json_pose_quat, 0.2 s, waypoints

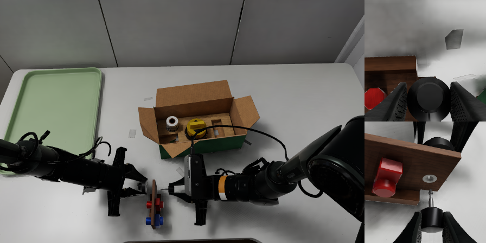R 207 13 43, 16 82 -55, 96 -1 28, 16. L 215 96 43, 0 -71 -71, 100 -2 2, 32. Camera -1 -2 698, 53 -1 -85, -2 -100 0
{"right": {"position": [0.207, 0.013, 0.043], "rotation": [0.236, -0.577, -0.664, -0.413], "gripper": 0.016}, "left": {"position": [0.215, 0.096, 0.043], "rotation": [0.275, 0.661, 0.646, -0.266], "gripper": 0.032}}

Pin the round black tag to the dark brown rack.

{"right": {"position": [0.208, 0.014, 0.038], "rotation": [0.237, -0.581, -0.662, -0.409], "gripper": 0.000}, "left": {"position": [0.212, 0.091, 0.041], "rotation": [0.275, 0.657, 0.647, -0.272], "gripper": 0.021}}
